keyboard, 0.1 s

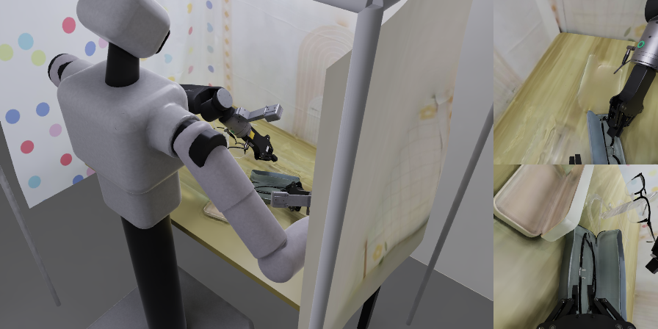R 116 1017 1055, -52 52 67, 8 -75 65, 12. L 85 940 1138, 66 75 -2, -26 20 -94, 0. Camera 1060, 0 65 76, 100 0 0

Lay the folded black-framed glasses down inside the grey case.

R> a1 r5 s4 x1
